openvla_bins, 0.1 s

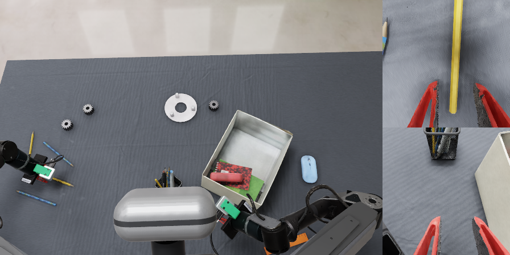R 101 272 1010, -50 -4 87, 62 -72 32, 30. L -549 185 1224, 24 49 84, -34 85 -40, 31. Camera 1208, 0 -43 -90

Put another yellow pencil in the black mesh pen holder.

128 128 128 128 128 128 86 128 129 130 128 128 128 90
